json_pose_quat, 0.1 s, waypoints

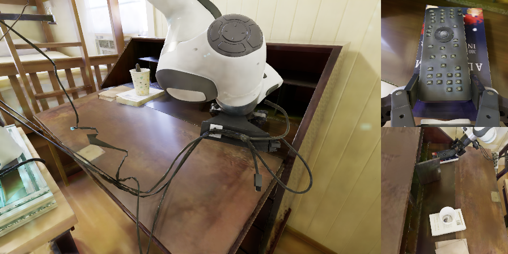R 527 -442 35, 65 27 -71, 37 -93 -1, 59. Camera 72 -672 284, 65 60 -47, 68 -73 0
{"arm": {"position": [0.527, -0.442, 0.035], "rotation": [0.075, -0.908, -0.175, -0.374], "gripper": 0.059}}

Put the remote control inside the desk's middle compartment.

{"arm": {"position": [0.516, -0.445, 0.060], "rotation": [0.072, -0.907, -0.177, -0.374], "gripper": 0.030}}
